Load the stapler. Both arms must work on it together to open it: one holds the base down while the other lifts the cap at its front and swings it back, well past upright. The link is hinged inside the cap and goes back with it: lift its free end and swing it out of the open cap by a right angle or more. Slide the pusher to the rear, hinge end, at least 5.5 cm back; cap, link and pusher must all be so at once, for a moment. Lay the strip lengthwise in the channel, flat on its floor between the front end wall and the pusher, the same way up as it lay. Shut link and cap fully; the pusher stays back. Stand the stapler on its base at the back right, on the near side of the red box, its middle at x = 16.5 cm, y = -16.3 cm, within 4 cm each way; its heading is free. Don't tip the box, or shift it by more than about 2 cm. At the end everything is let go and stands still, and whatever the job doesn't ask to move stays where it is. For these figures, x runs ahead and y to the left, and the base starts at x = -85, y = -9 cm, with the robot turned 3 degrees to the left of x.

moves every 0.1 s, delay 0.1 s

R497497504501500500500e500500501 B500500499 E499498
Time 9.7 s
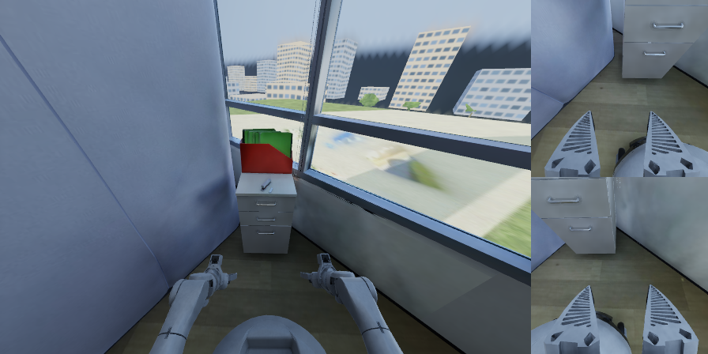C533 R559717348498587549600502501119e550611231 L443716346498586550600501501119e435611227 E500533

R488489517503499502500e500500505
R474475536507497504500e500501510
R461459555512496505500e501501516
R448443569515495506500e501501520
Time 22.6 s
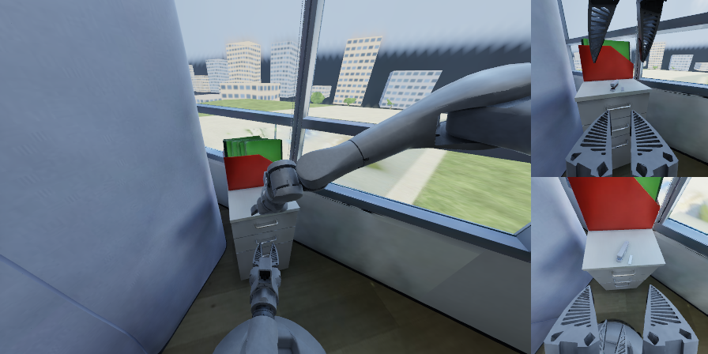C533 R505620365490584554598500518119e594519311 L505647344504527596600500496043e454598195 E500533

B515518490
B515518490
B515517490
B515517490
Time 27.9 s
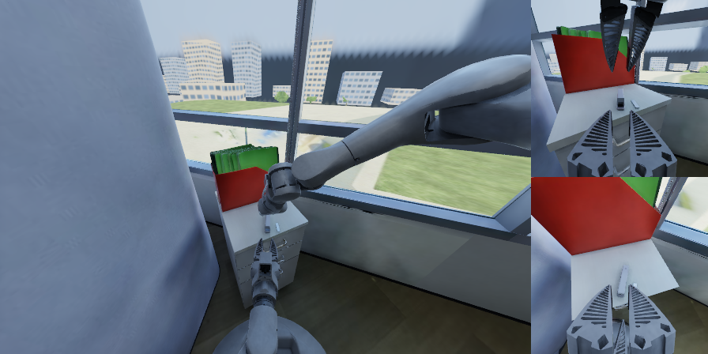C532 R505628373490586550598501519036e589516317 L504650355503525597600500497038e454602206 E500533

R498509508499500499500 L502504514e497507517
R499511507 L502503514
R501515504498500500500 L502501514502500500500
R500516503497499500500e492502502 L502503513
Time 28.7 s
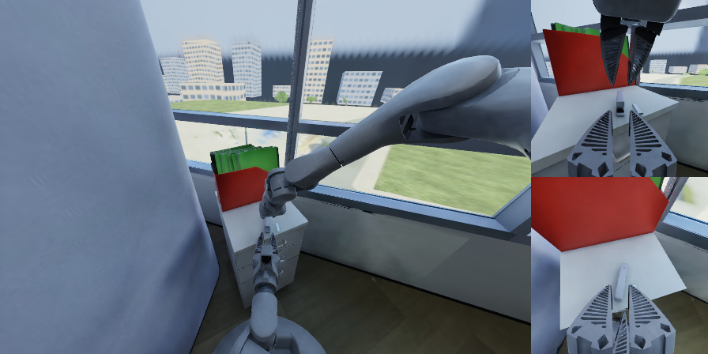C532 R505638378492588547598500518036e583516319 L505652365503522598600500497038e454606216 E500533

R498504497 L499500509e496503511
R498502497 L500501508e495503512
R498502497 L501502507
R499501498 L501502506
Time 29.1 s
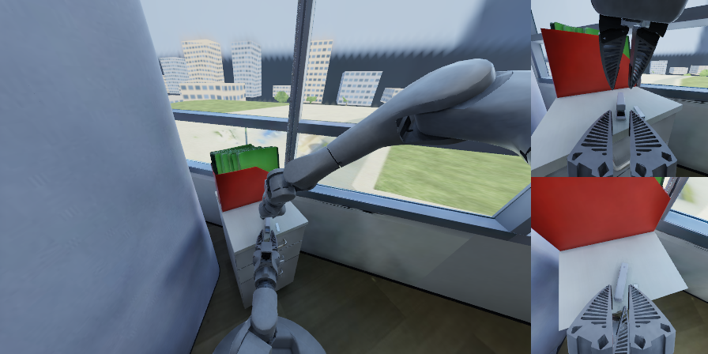C532 R505639378492588546598500518036e582516319 L505652368503521598600500497038e453607220 E500533

L501503506
L501503505
L501502504
L501502504
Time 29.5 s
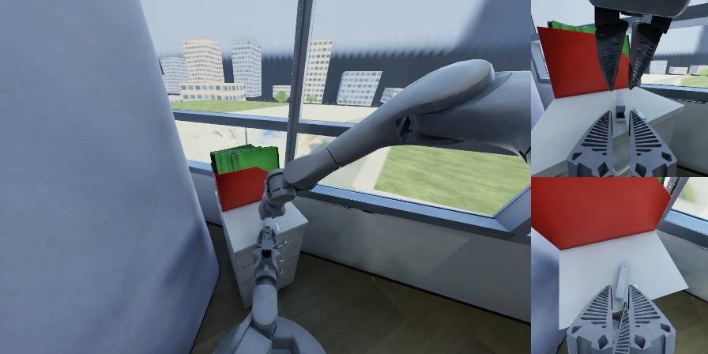C532 R505639377491588546598500518036e582517319 L505652370503521598600501497038e454607222 E500533

L500502504
L500502504
L501502503
L501503503
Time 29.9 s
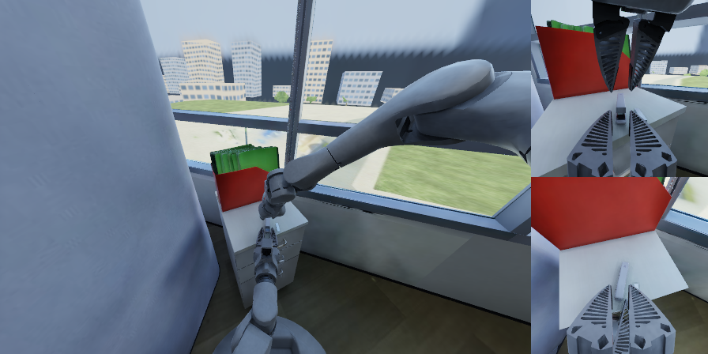C532 R505639377491588546598500518036e582517319 L505653372502521598600501497038e454607223 E500533

L501503502e496501506
L501502502e496501506
L501501502
L501502502
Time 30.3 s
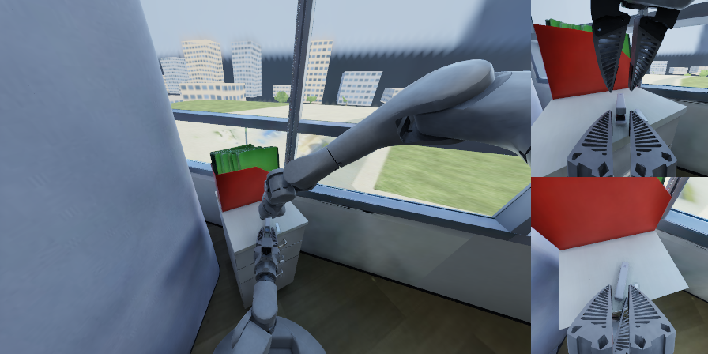C532 R505639377491588546598500518036e582517319 L505653373503521598600500497038e453608225 E500533

L501502502
L501502502
L501502502
L501502502
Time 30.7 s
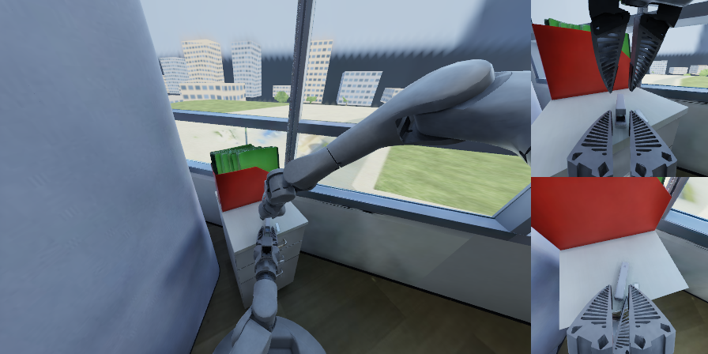C532 R505639377491588546598500518036e582517319 L505653374503521598600501497038e453608226 E500533

L500502503
L500503502
L500502501
hold
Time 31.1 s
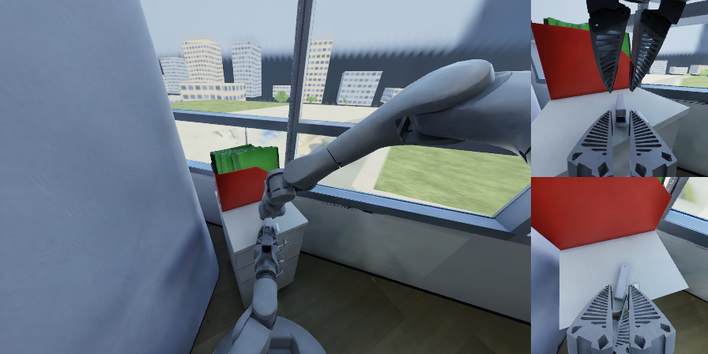C532 R505639377491588546598500518036e582517319 L505653374503521598600501497038e453608226 E500533

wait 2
L501502500
L501503500
L500503500
L500501500
L500501500
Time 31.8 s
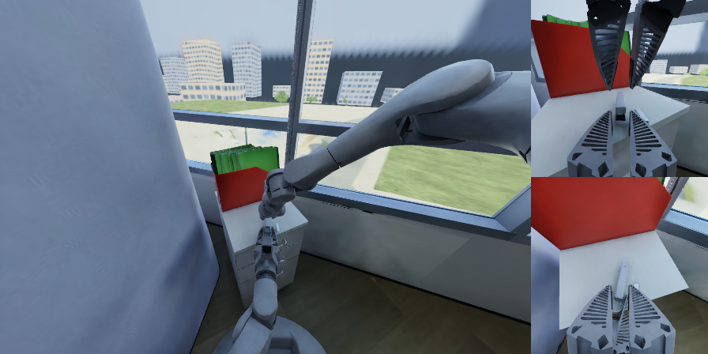C532 R505639377491588546598500518036e582517319 L505655375503522598600501497038e453608227 E500533

L500501500
L500501500501500499500
L500502500
hold
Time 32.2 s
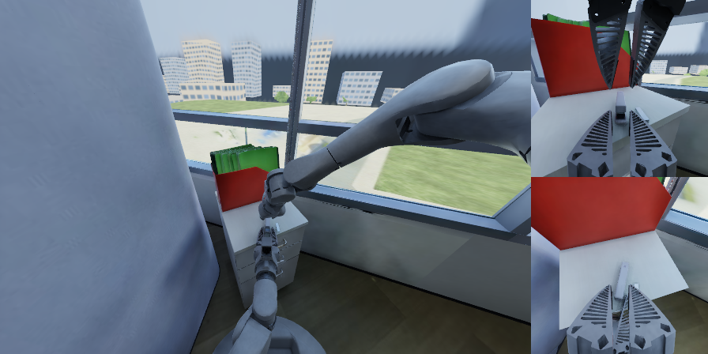C532 R505639377491588546598500518036e582517319 L505656374503521598600500497038e453608227 E500533

L500501500
L500502500
L500502499
L500500500
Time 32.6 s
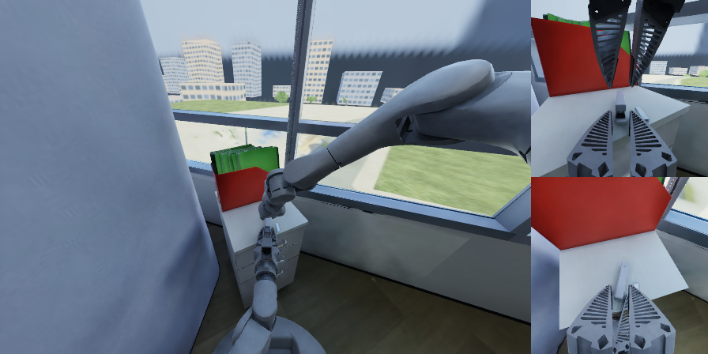C532 R505639377491588546598500518036e582517319 L505656375503520598600500497038e453608228 E500533

hold
L500499499
hold
hold
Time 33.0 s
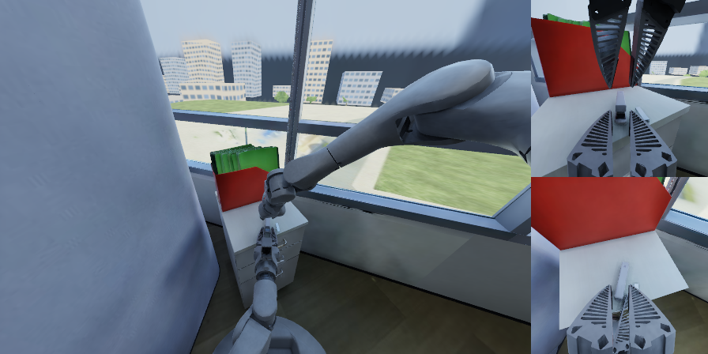C532 R505639377491588546598500518036e582517319 L505655375503521598600500497038e453608228 E500533

hold
hold
L500501499500500500493
L500501498500501500493
L501500499500500500483
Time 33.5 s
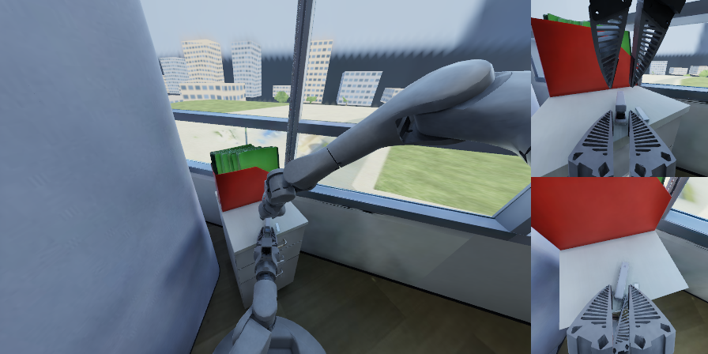C532 R505639377491588546598500518036e582517319 L505656374503521598600500497030e453608227 E500533

L500500499501500500487
L500500500501500500491
L500500500500500501491
L500500500500500501491
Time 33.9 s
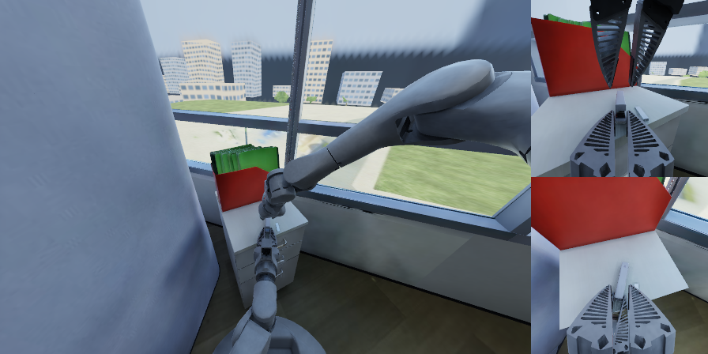C532 R505639377491588546598500518036e582517319 L505656374503520598600500497026e453608227 E500533

R497501497 L497498497500498500490
R494501495 L495496495500496500490
R492502491 L493497491500494500490
R491503489 L492497490500494500490
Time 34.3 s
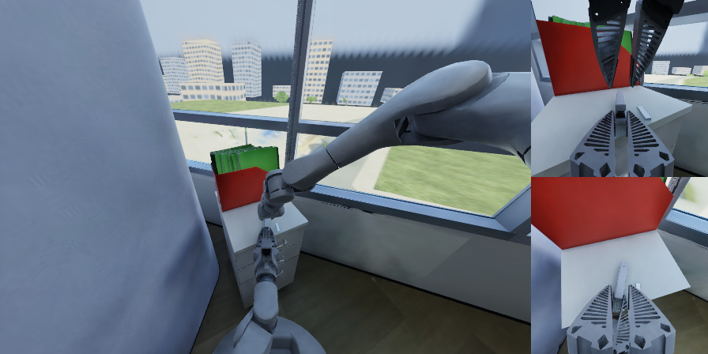C532 R503639376491588546598500518036e581517319 L503656372498521598600500502026e454608226 E500533

R490504488 L492497490501493500490
R489504489 L491497490501493499490
R494502493 L497498493501496499490e500500500
R494502493 L497497494501497500490e498500502
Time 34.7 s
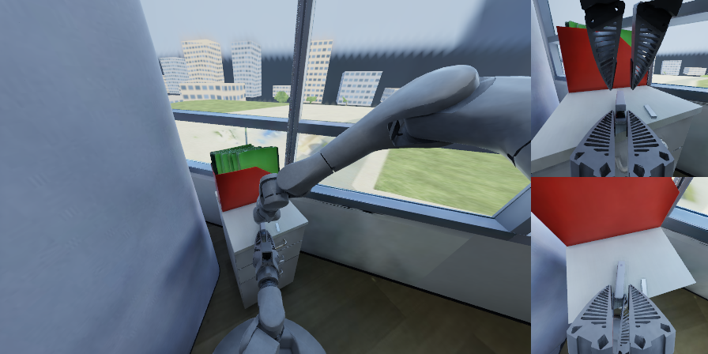C532 R499640372491588546598500519036e578518320 L500656369490521597599500510026e457607224 E500533

R493502492 L493497495501496500490
R491503490 L493497494501495500490
R493503491e490497501 L495498493500495500490
R495502493e491496501 L497498494500496499490
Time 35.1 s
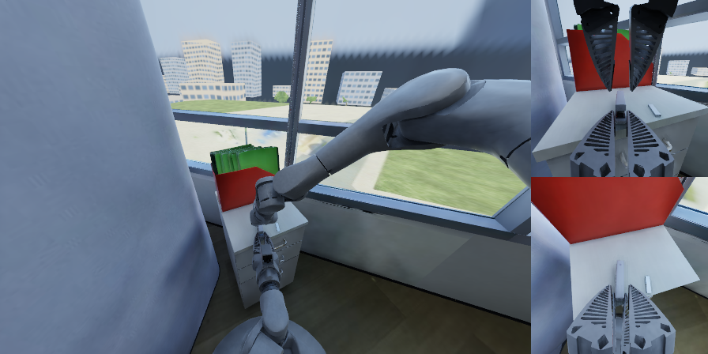C532 R497641369491589546598500518036e576519320 L497656367484521597599501516026e457607224 E500533

R497503498 L499498497e498501503
R499505501 L500498498e496501504
R501507501 L498498500
R501507502 L498499500
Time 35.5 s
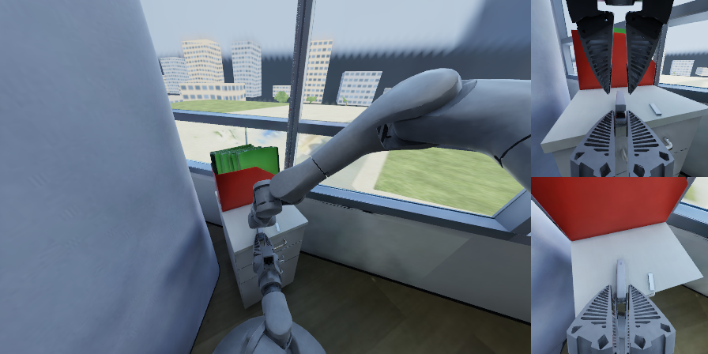C532 R495643368491589545598500518036e574519321 L497656365482521596598500518026e457607225 E500533

R500506502
R500505502 L499499500501499500490
R500505502
R500504503
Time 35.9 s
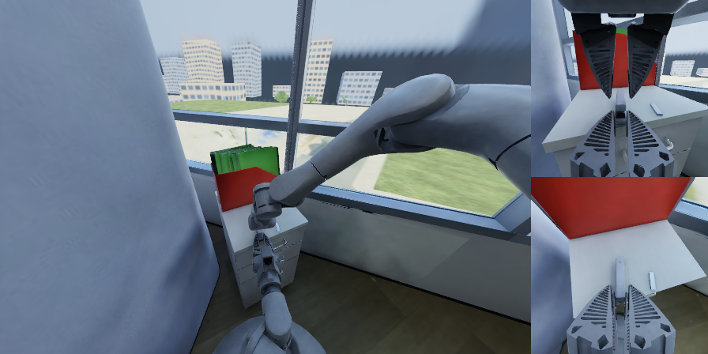C532 R495645368491589545598500518036e574521321 L496656365482521596598500519026e457607225 E500533

R500504502
R501504502
R501504502
R500503503 L500500500
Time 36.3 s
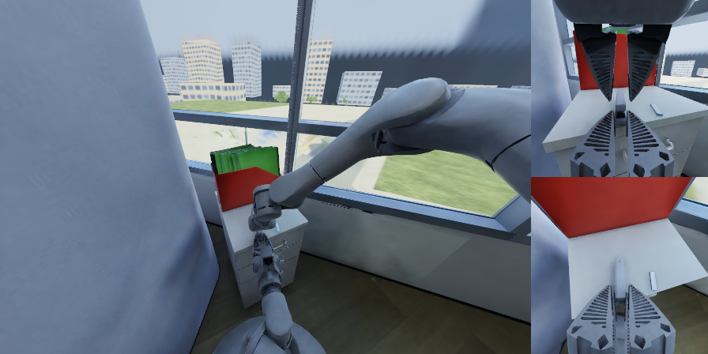C532 R496647368491589545598500518036e573522321 L496656365482520596598500519026e457607225 E500533

R500503502
R500503502
R500503502
R500502502
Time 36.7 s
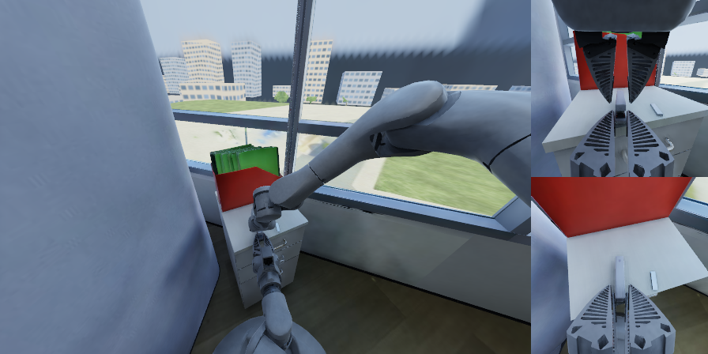C532 R495648368491589545598500518036e573523321 L496656365481520596598500519026e457607225 E500533

R501502502
R501502503
R500503503
R500503502
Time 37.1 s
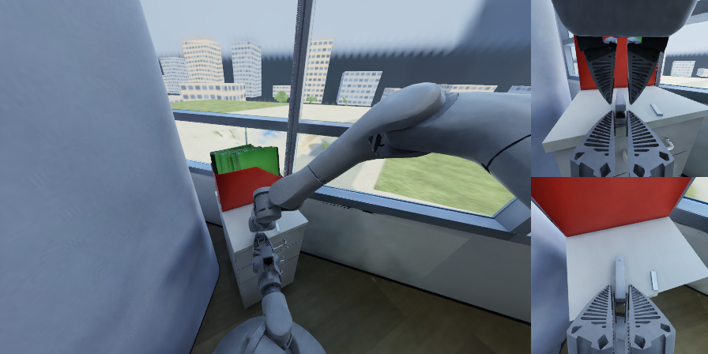C532 R495649368491589545598500518036e573523321 L496656365481520596598500519026e457607225 E500533

R500503502
R500502502
R500501502
R501501502
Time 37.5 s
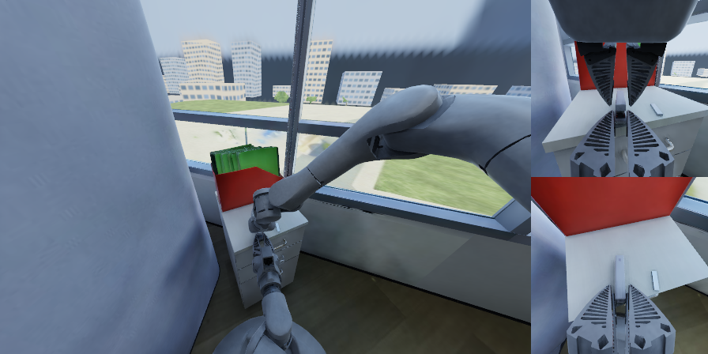C532 R495650368491589545598500518036e572524321 L496656365481520596598500519026e457607225 E500533

R501500502
R500500502
hold
hold
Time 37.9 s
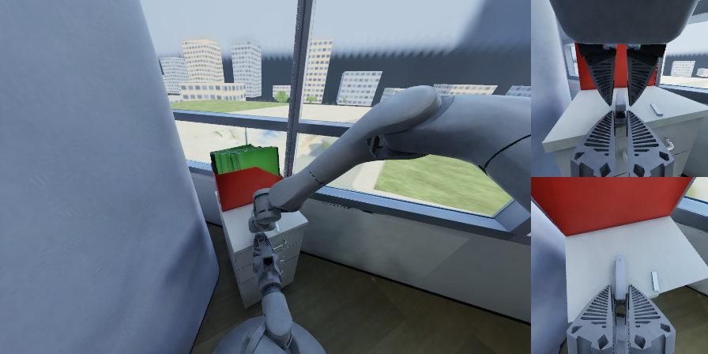C532 R495650369491589546598500518036e572524321 L496656365481520596598500519026e457607225 E500533

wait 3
R500502502501500500492
R500505505501500500492
R500504503500500500485
R499502500500500500490
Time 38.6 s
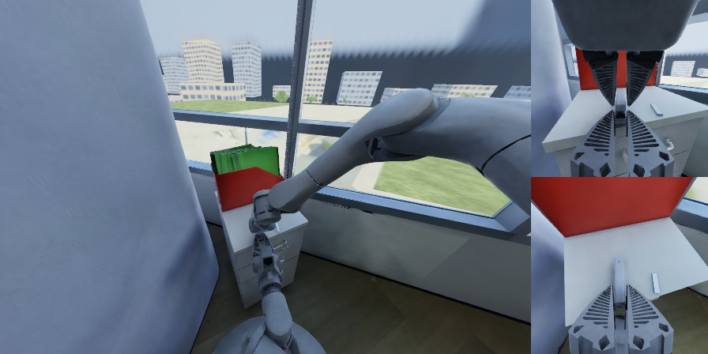C532 R495651370491588547598500518023e572525321 L496656365481520596598500519026e457607225 E500533

R500501498500499500495
hold
hold
R500491500499500500506
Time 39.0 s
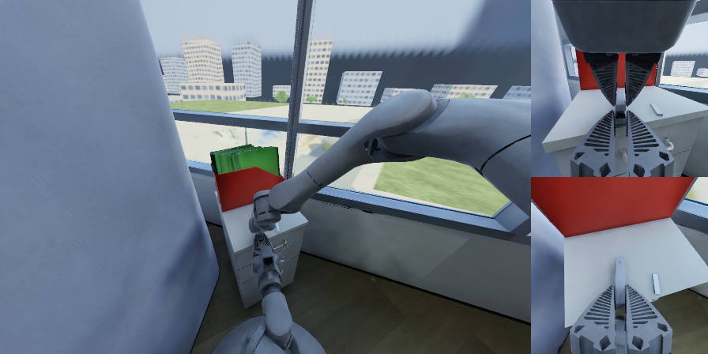C532 R495651370491588547598500519023e572524321 L496656365481520596598500519026e457608225 E500533

R499481503
R498472508
R498469513
R497473516
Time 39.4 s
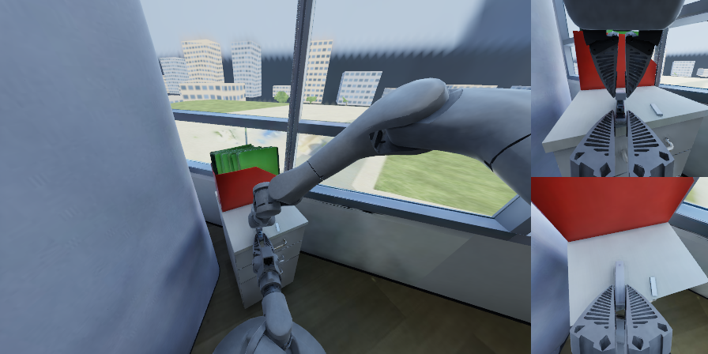C532 R495643372491588546598500519023e573521321 L496656365481520596598500519026e457608225 E500533

R497478517
R498486512
R499491508
R499494505
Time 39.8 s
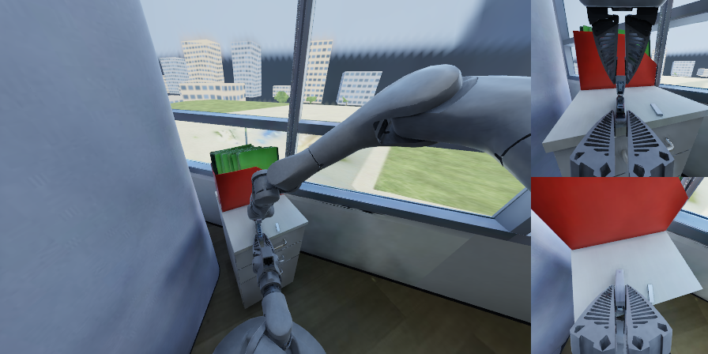C532 R494639376491588546598500519022e573518321 L496656365481520596598500519026e457608225 E500533

R500495504
R500496503
R500496502
R500496502
R500496502
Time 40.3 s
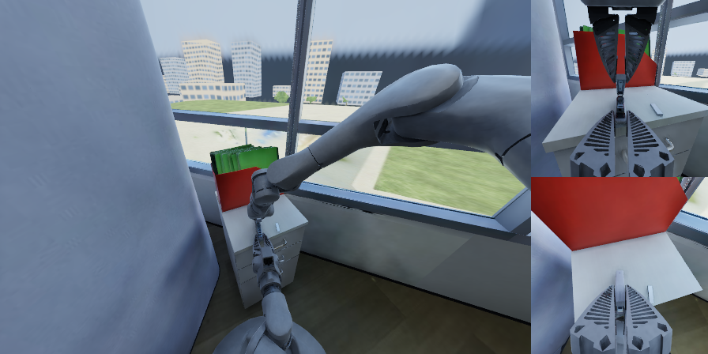C532 R494638377491588546598500519022e573518321 L496656365481520596598500519026e457608225 E500533

R500497501
hold
hold
hold
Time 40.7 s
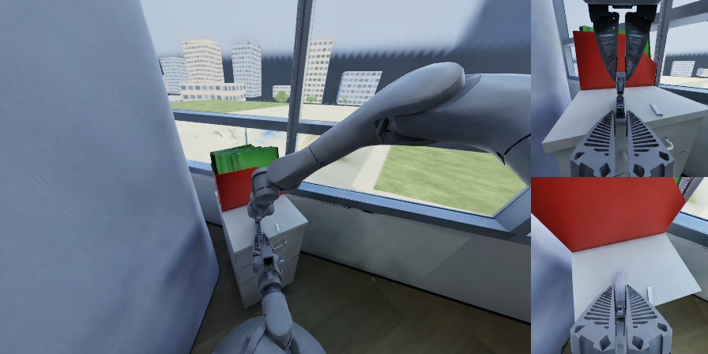C532 R494638377491588546598500519022e573517321 L496656365482520596598500519026e457608225 E500533

hold
R500500499500500500518
R500500499500500500518
R500501499500500500512
hold
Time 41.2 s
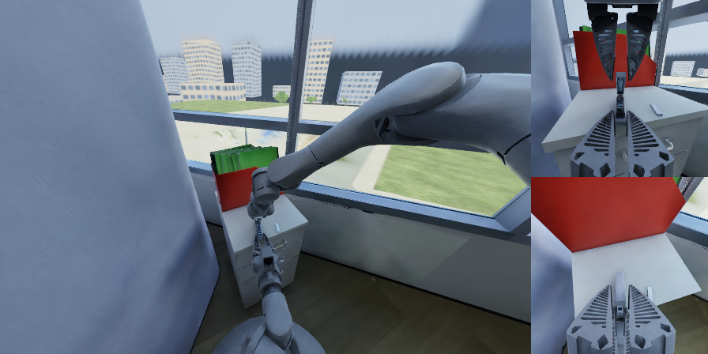C532 R494637377491588546598500519038e573517320 L496656365482520596598500519026e457608225 E500533

hold
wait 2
R501502494
R502503488
R504504486
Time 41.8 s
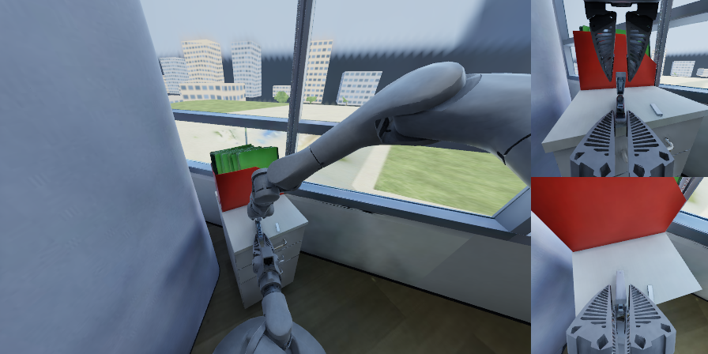C532 R494638375491588546598501519038e573517320 L496656365482520596598500519026e457608225 E500533

R504504487
R503502491
R503504491
R504507491
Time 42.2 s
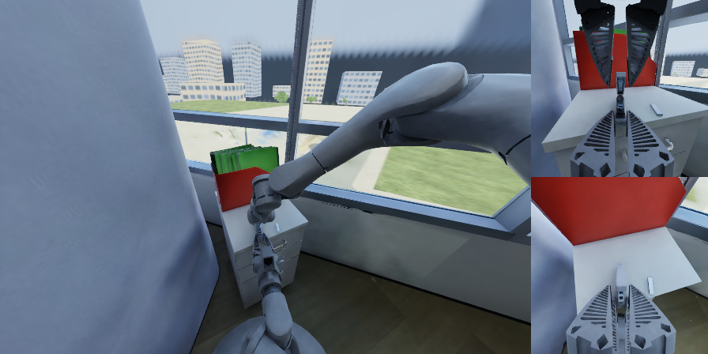C532 R495640370491588546598501519038e574517320 L496656365482520596598500519026e457608225 E500533

R504509489
R503510488
R502508491
R501505495500500500462
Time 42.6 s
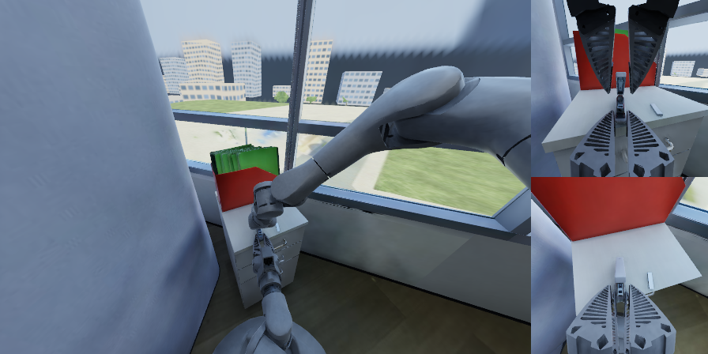C532 R496642366491588546598501518038e574518320 L496656365482520596598500519026e457608225 E500533

R501502498500500499462
R501502499500499499481
hold
hold
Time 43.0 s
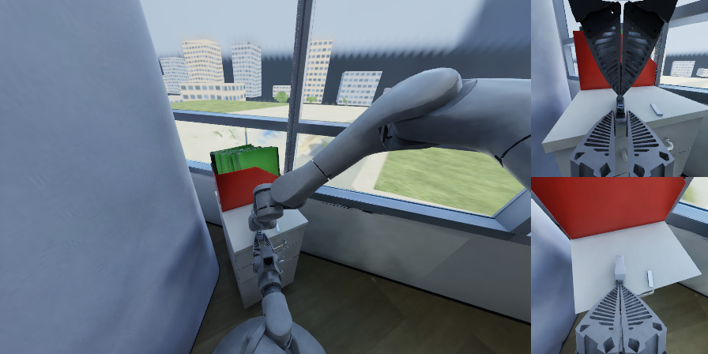C532 R496643365491588546598500518000e574519321 L496656365482520596598500519026e457608225 E500533

hold
R499498505
R498495510501500500500
R497492514
R496490514
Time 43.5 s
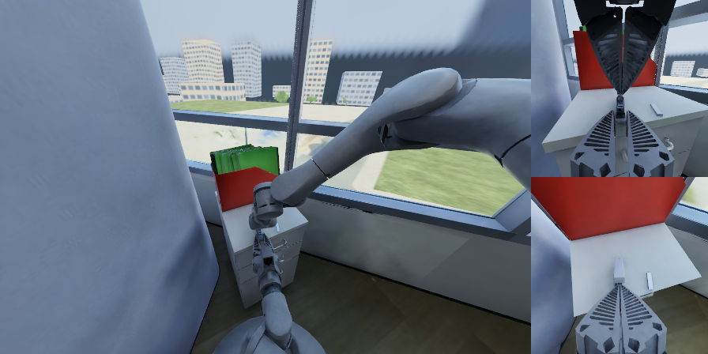C532 R496642369492588547598499519000e574518321 L496656365482520596598500519026e457608225 E500533

R496490514
R496490514501500501500
R497493510
R498494510
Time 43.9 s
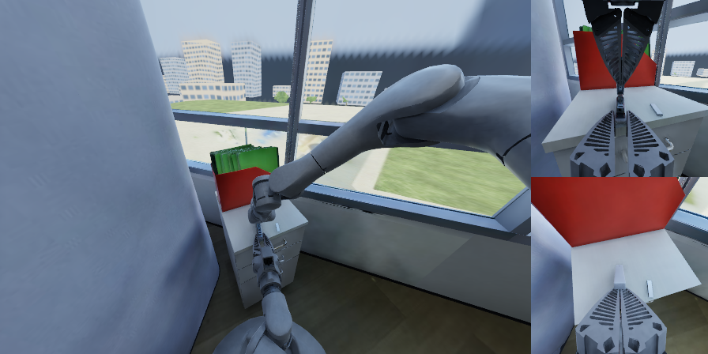C532 R495639373491588547598500519000e574518321 L496656365482520596598500519026e457608225 E500533

R497493513502500501500
R496492516
R496492517503500500500
R495492516
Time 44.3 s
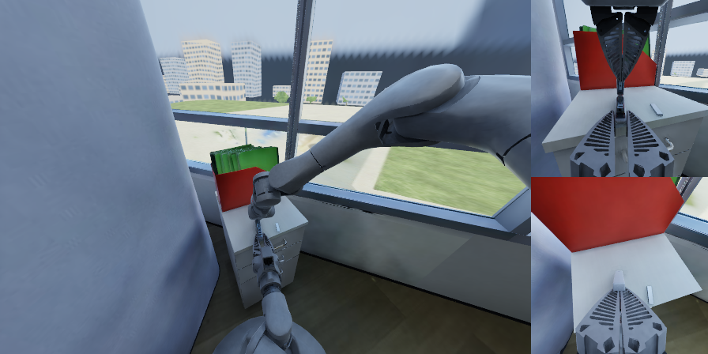C532 R494638378491587549598500518000e573518321 L496656365482520596598500519026e457608225 E500533

R495493515502500500500
R496494511
R496497511501500501500
R496500513502500501500
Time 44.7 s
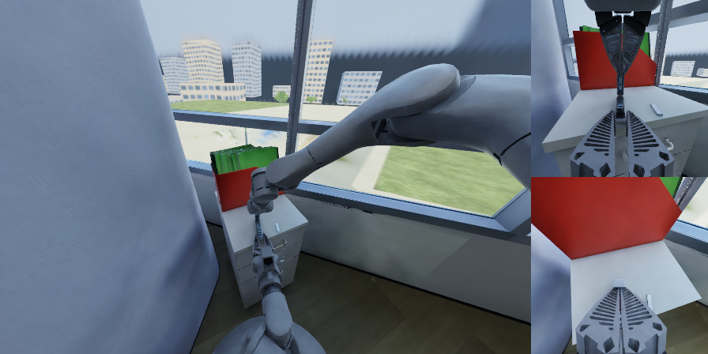C532 R493636383491586551598499518000e572518321 L496656365482520596598500519026e457608225 E500533

R496501514
R496502513501499500500
R497502514502499500500
R497503514
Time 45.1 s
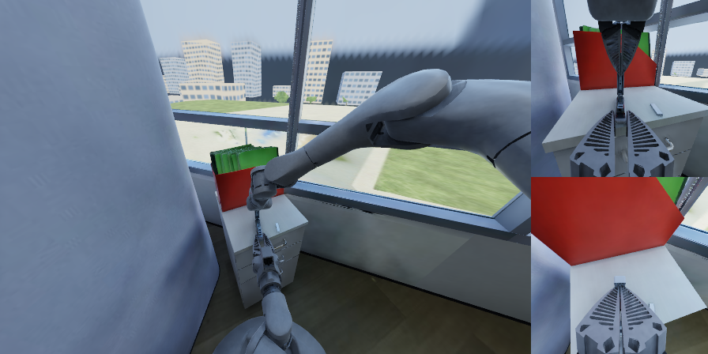C532 R492636389490584553598500519000e570520321 L496656365481520596598500519026e457608225 E500533

R498502508
R498505507501500501500
R497507509502500501500e499512501
R498508511
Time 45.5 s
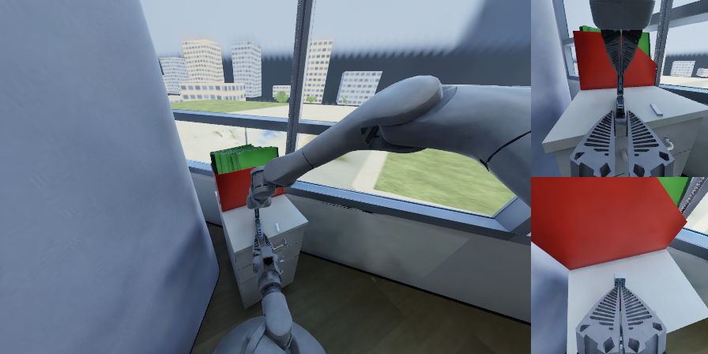C532 R491638394489583555598500519000e569522321 L496656365481520596598500519026e457608225 E500533

R498508509502500500500
R497507508
R497507507502500501500
R498506507
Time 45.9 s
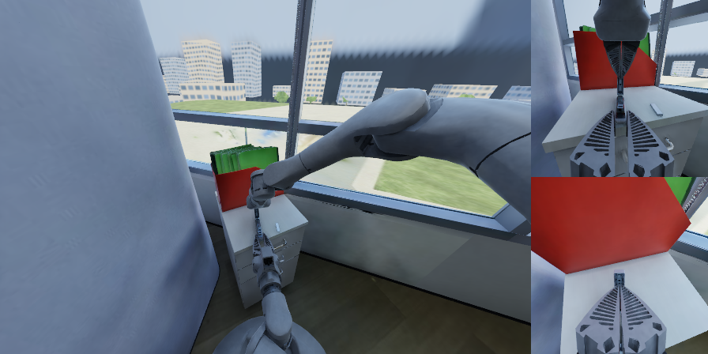C532 R490640397489582557598500519000e568526321 L496656365481520596598500519026e457608225 E500533

R498505506
R498505506502500500500
R499506504
R499506503
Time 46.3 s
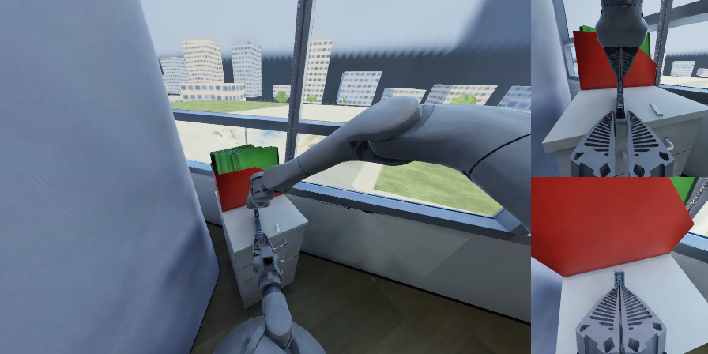C532 R490642400489580558598500518000e567528321 L496656365481520596598500519026e457608225 E500533

R499504503
R499504502
R499504502501500500500
R499504502
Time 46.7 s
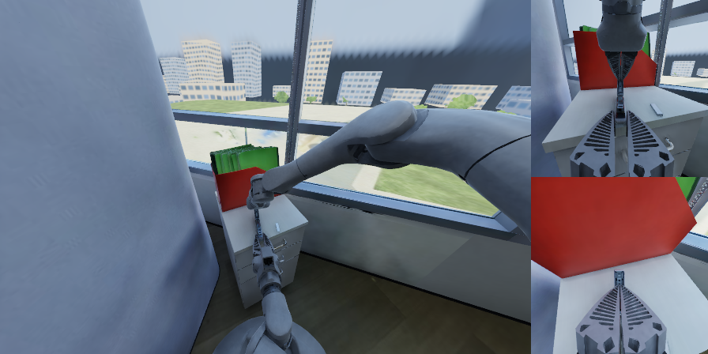C532 R490643401489580559598500518000e566530321 L496656365481520596598500519026e457608225 E500533

R499504502
R499503502
R499502502
R499502501
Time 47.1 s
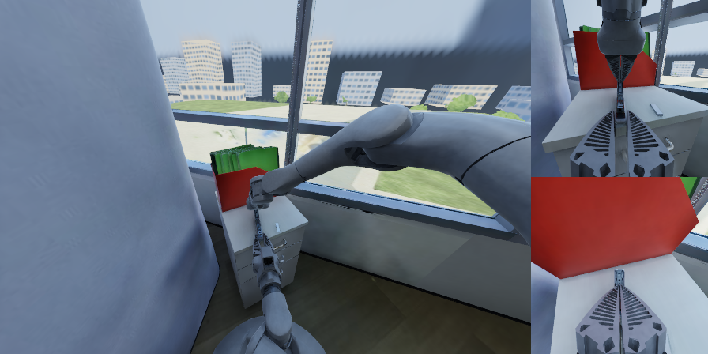C532 R489645402489580559598500518000e566531321 L496656365481520596598500519026e457608225 E500533

R499503501501499500500
R499503501
R499502501
R499502502
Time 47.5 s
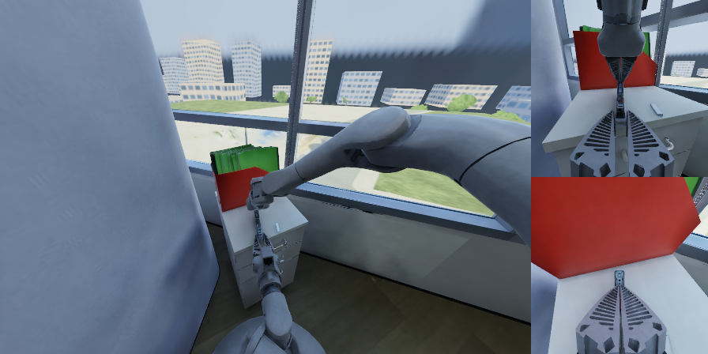C532 R489645402489579560598500519000e566532321 L496656365481520596598500519026e457608225 E500533

R500502502
R500503501
R499503500
R499503501501500500500
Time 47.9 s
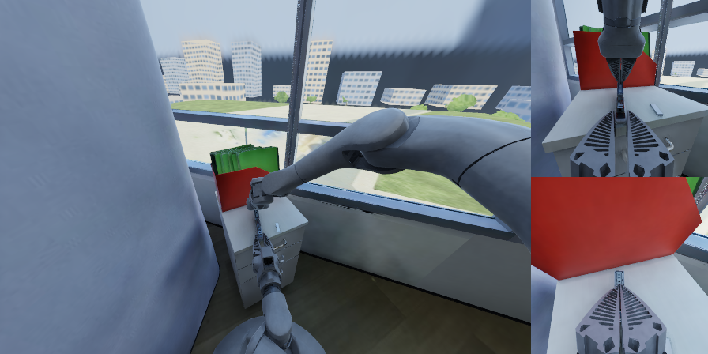C532 R489646403489579560598500518000e565532321 L496656365481520596598500519026e457608225 E500533

R499502501
hold
hold
hold
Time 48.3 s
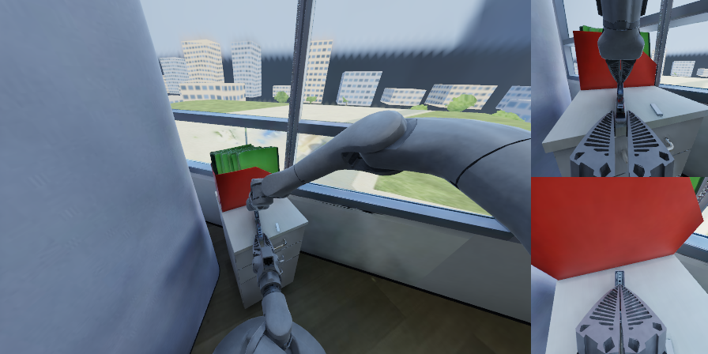C532 R489647403489579561598500519000e565533321 L496656365481520596598500519026e457608225 E500533

hold
R500492506
R499483512
R496486515
R496495516
R496502513
